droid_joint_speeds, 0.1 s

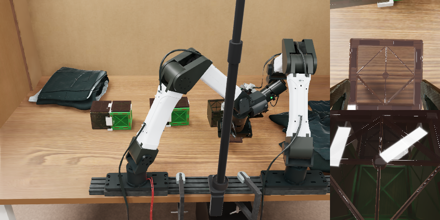R joints -4 129 85 -57 -49 -105, 380 -158 43, -5 75 -66, 100 9 2, 78. L joints -66 117 73 -32 -24 -60, 236 -93 30, 46 -3 -89, -3 -100 2, 74. Camera -862 171 862, 84 -1 -54, -1 -100 0

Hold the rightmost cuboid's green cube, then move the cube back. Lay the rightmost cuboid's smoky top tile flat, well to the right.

[0.00, 0.00, 0.00, 0.00, 0.00, 0.00, 0.25, 0.00, 0.09, -0.03, 0.08, -0.02, 0.00, 0.25]
